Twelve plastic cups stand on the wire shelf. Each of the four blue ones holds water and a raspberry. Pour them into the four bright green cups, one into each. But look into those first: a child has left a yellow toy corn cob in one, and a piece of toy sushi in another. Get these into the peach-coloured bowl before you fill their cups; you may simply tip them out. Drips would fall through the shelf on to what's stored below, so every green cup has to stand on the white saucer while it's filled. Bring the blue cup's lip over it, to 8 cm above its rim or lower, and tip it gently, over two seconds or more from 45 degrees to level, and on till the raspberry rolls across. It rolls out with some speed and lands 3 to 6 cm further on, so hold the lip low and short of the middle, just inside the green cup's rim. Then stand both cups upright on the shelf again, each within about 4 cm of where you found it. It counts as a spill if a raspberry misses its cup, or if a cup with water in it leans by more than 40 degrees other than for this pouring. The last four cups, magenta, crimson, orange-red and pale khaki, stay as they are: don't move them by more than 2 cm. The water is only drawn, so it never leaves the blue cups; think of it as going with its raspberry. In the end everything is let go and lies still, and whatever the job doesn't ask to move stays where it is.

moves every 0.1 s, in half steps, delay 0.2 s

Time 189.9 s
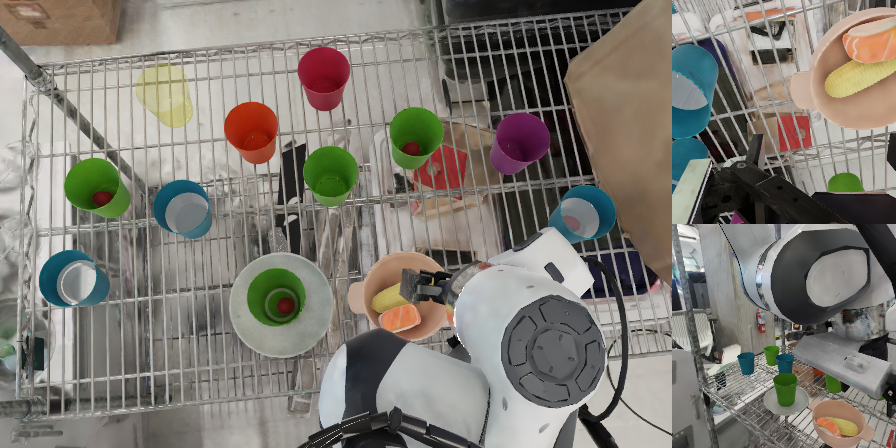C575 R537682278503596529401499512089e516546175

R411488469488490498500
R414488469490488497500
R414488469490488497500
R414488469490488497500
R414488469488490498500
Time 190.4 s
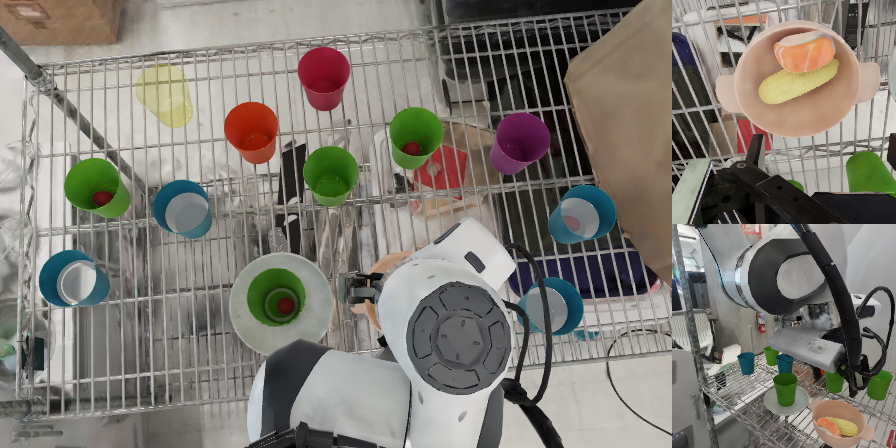C575 R517682278500596526400500501089e509545174

R415488472488490498500
R413488474490490497500
R415488478490488497500
R420488481490490497500
R430488485491492498500
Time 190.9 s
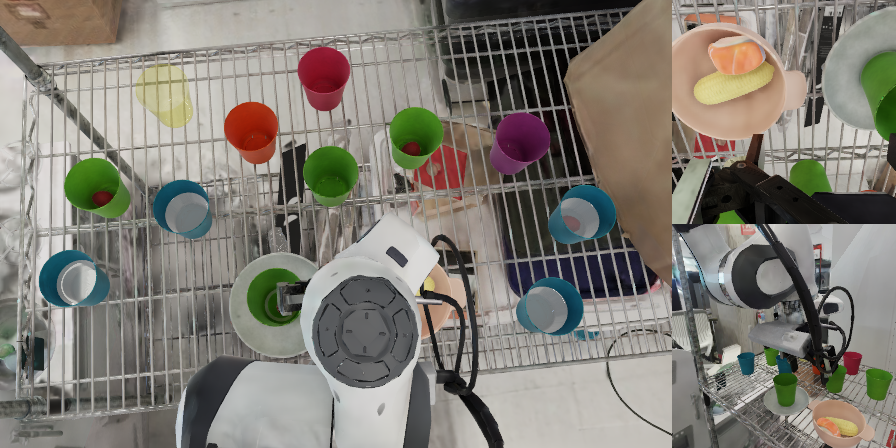C575 R500682276497597524400499491089e504545173

R443488487493494497500
R467490486493496497500
R476492488493498497500
R482494488493500497500
R480494489494500495500
